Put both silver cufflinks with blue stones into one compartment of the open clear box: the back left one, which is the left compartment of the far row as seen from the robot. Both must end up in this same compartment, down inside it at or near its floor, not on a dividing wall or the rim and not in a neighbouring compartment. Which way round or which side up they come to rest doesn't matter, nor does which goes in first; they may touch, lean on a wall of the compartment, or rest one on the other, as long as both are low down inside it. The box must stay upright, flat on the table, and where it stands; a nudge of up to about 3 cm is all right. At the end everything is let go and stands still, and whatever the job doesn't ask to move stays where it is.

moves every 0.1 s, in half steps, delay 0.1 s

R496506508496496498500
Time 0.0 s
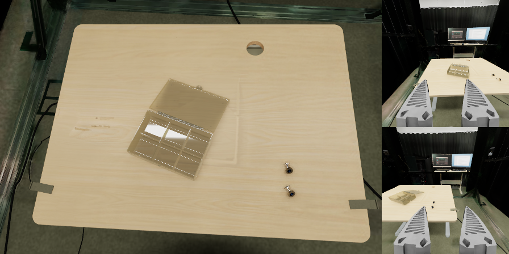C568 R567648236503538593600500497119e542598077 L441646242506535593600501493119e429593080

R491514516492492496500
R482520533484484495489
R478526545480480493489
R472524553480478491486
R471526557478476491491
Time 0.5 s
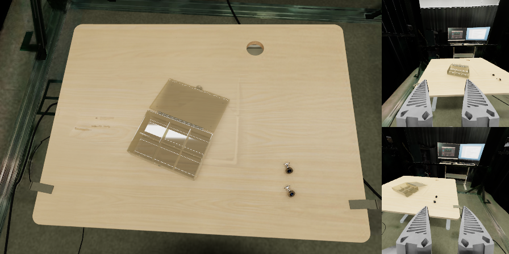C568 R564655242495550586599495509104e552615088 L441646242506535593600501493119e429593080

R473524559478476491487
R477520563477476489491
R481524561483474489487
R498510540486486491491
R500516538481488489500e675458640
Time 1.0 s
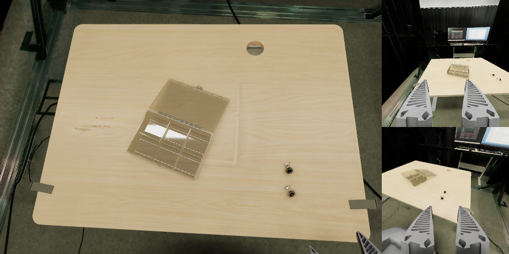C568 R556663254481565573595493531080e577637124 L441646242506535593600501493119e429593080

R492528544471482485491e684428672
R495536558465476482491e676412708
R501538570463472480487e655394729
R518534583463474476491e623380733
R539520596471478473487e582380708
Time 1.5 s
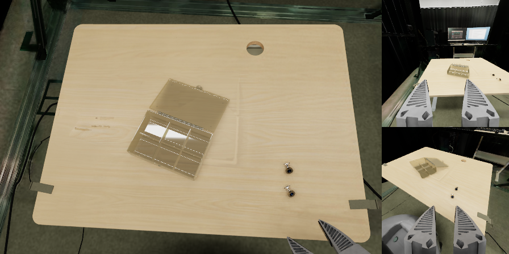C568 R545674259472579554587498550062e602628152 L441646242506535593600501493119e429593080

R536504594479482479491e544396670
R526490579487488487500e520422619
R517482569494492492492e506440588
R507490554494492494492
R502492544496494494500
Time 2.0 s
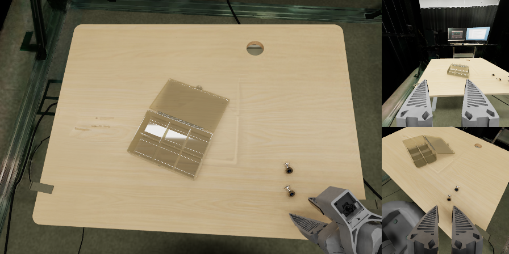C568 R547680271475591533578499562043e611610184 L441646242506535593600501493119e429593080

R497494532496494496500
R497496526496494496500
R501494518
R501492518500498498500
R501504512498496498500e507472516
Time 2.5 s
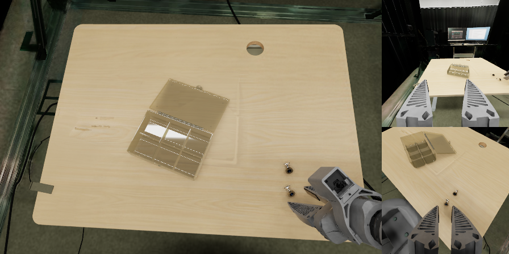C568 R547680277476593528575499566041e609605194 L441646242506535593600501493119e429593080

R499504512498496498500e505468520
R503488528500498498500
R501494524
R499498512
Re504486506
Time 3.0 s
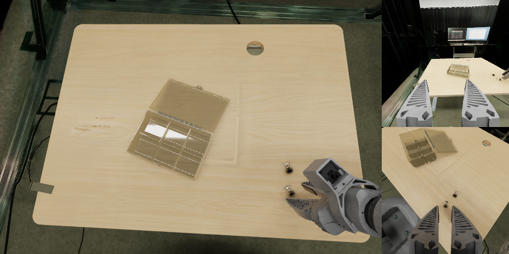C568 R546681279476594525573500568041e608601198 L441646242506535593600501493119e429593080

R504502500e506486504
R502492510
R502496504
hold
hold
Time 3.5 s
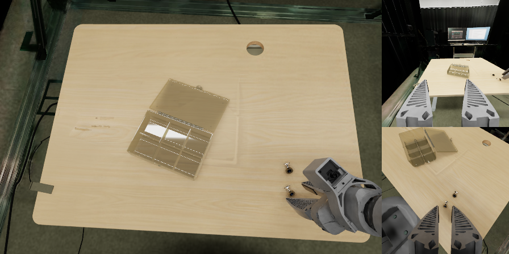C568 R546681279477594525573500568041e609599198 L441646242506535593600501493119e429593080

hold
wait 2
R494514502
R492524506
R492526510
R496516504e504482508
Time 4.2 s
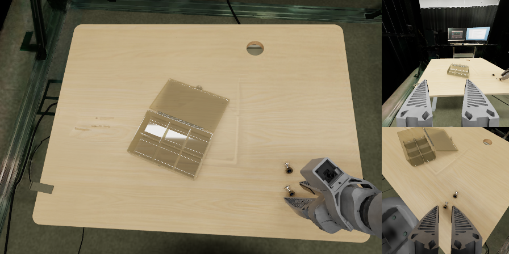C568 R545684280477594525573500568041e608600198 L441646242506535593600501493119e429593080

R496514504e508476508
R501496522
R499502516
R498508506
R498510506e500488506
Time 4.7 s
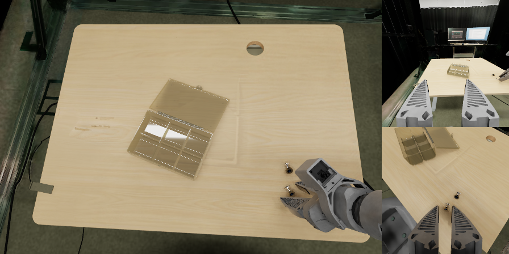C568 R544687280476594525573500568041e609598199 L441646242506535593600501493119e429593080

R498512506e502484508
R499500516
R500498510
hold
hold
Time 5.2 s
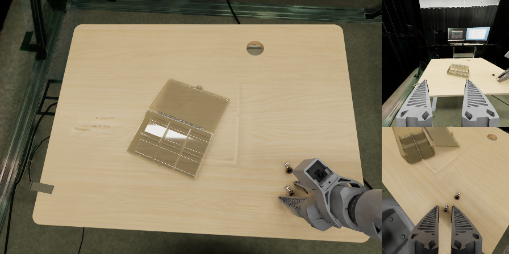C568 R544689281477594525573500568041e609596200 L441646242506535593600501493119e429593080

hold
R500500502500498500468
R500500502500498500468
R502500504500500500487
R500500502500500500495
R500500502500500500495
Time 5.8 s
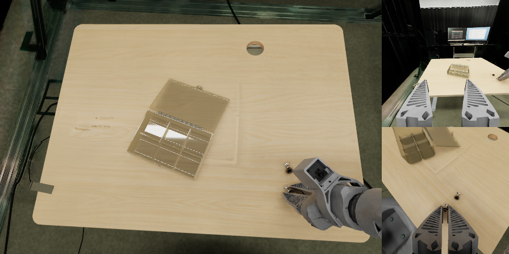C568 R544690281476594524573500568015e609596200 L441646242506535593600501493119e429593080

R500500500500500500495
R484484509502500500505
R469466515502502502500
R443446519502504504500
R429436525504504504500
R415438530504502504500e460476550
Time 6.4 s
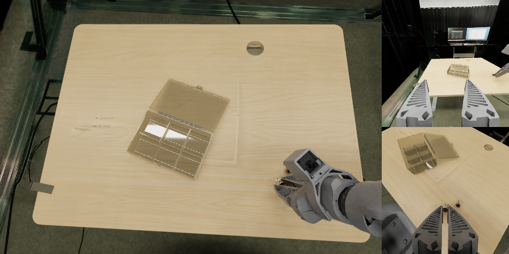C568 R536681285476593528575500567015e605595205 L441646242506535593600501493119e429593080

R409444534504502504500e454472554
R400446549512508507500
R394460547514512509500
R392480539513512511500
R388492537513510511500
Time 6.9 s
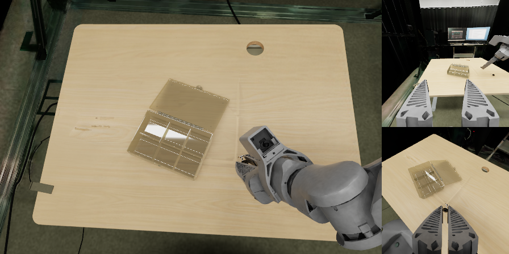C568 R513670296474589538579498561015e594594215 L441646242506535593600501493119e429593080

R388500535511510512500
R385504533511510514500
R390508535513510511500
R392510535512512509500
R391512533508508508500
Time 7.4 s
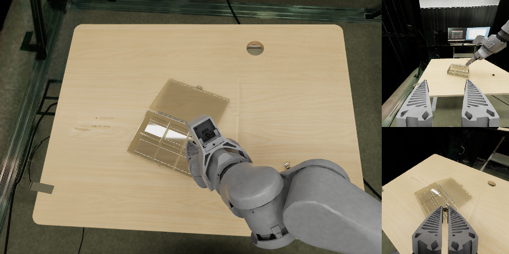C568 R486668308470580551585498552015e577600219 L441646242506535593600501493119e429593080

R391516531506506508500
R409516526502502504500e410516502
R427518517500500502500e420510500
R460516502
R484508495
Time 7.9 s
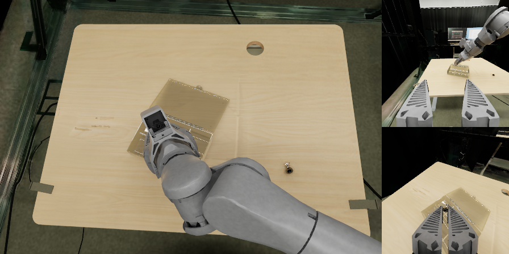C568 R465671316469577556587499549015e558604221 L441646242506535593600501493119e429593080

R498506496
R500506498
R500504498
R500504498
R500504498
R500504498
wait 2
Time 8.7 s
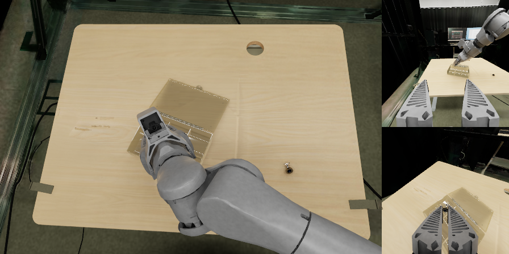C568 R464672315469577556587500549015e556604220 L441646242506535593600501493119e429593080

hold
R493514512
R487530523
R487532525
R487524523
R491518518
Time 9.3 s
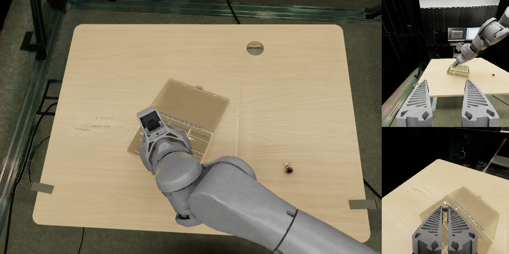C568 R462679319469577556587500549015e551604220 L441646242506535593600501493119e429593080

R493514514
R495512512
R494510510
R496502506
R498502504
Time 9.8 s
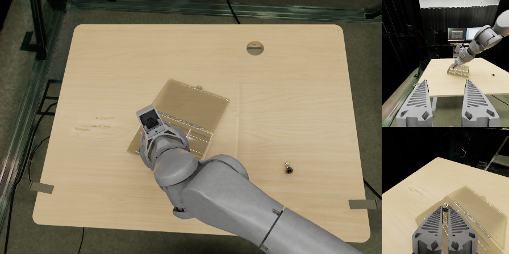C568 R461683322469577556587500549015e547604219 L441646242506535593600501493119e429593080

R498504506
R498508506
R498508504
R498508504
R500506502500500500514
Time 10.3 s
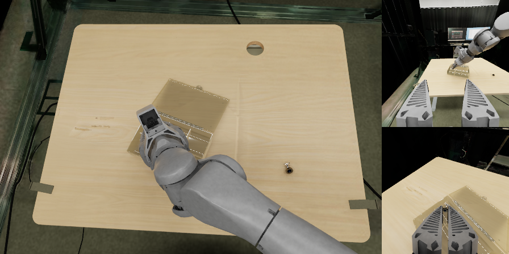C568 R460685323469577556587500549015e545605219 L441646242506535593600501493119e429593080

R500502500500500500506
hold
hold
hold
hold
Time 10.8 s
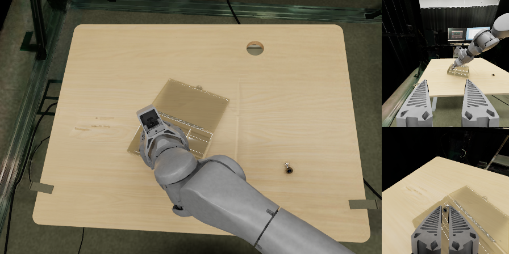C568 R460685323469577556587500549021e545604219 L441646242506535593600501493119e429593080

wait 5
R504478494
R506456490
R513432481
R521414477
R559436471496502498500
R593464466492506496500
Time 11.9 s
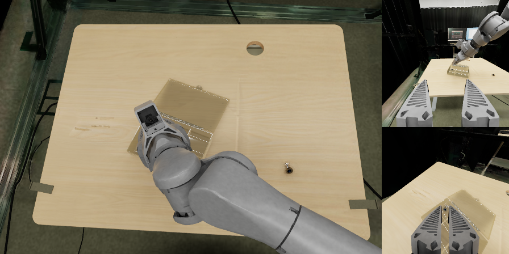C568 R464671319469577556588500548021e554603221 L441646242506535593600501493119e429593080

R612490465490508496506e577520484
R614502463490506496506e575522478
R616518455488506495508
R616512459488508495505
R616506461488508495506
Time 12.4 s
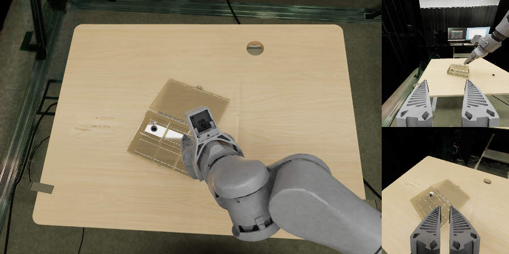C568 R490668310475582552590501543028e573605217 L441646242506535593600501493119e429593080

R616506463490506494505
R616510465490506496506
R614514463490508496505e583478468
R614524463490508494500e580474464
R613520471492508496500
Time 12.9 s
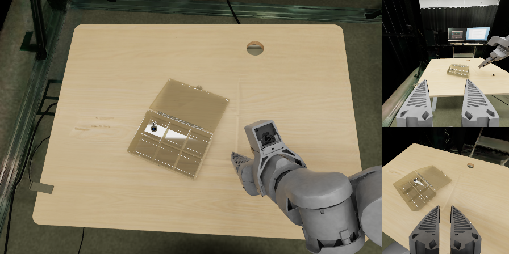C568 R519672300482587545593501537035e592604210 L441646242506535593600501493119e429593080

R607530471492508498500
R602542463492506498500
R587540470494504496500
R569534477494504496500
R535516488
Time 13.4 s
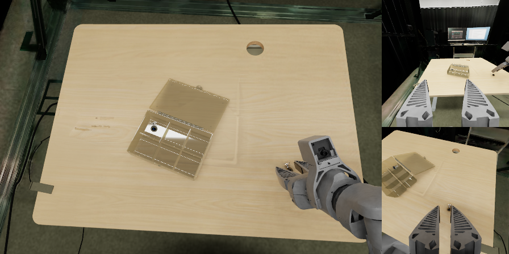C568 R542680293486590541595501532036e605602200 L441646242506535593600501493119e429593080

R514504495
hold
hold
hold
hold
hold
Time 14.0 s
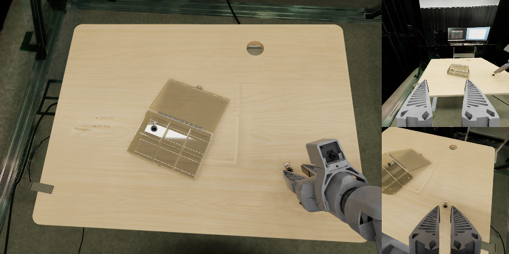C568 R545681292487591540595500531036e607601199 L441646242506535593600501493119e429593080

hold
R498512506
R497522512
R492524510
R492516504
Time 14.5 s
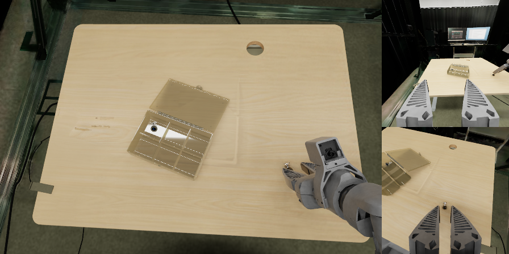C568 R546683294487591540595500531036e606602199 L441646242506535593600501493119e429593080

R494514504
R496514504
R496514504
R494512506
R494512506
